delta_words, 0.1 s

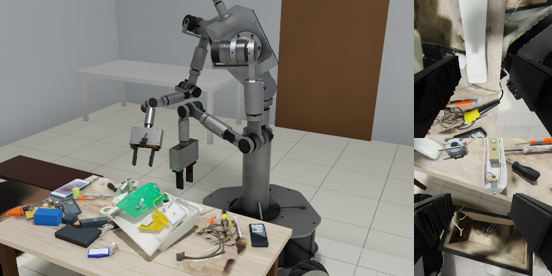R -291 798 1862, -11 77 -63, -99 0 17, 67. L -89 779 1621, 0 100 1, 50 -1 86, 59. Base. Head 0 42. Camera 885, 0 34 94, 100 0 0

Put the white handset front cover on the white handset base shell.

R right 0 tipaway 0 close 1 L right 0 tipaway 0 close 1 B509499499
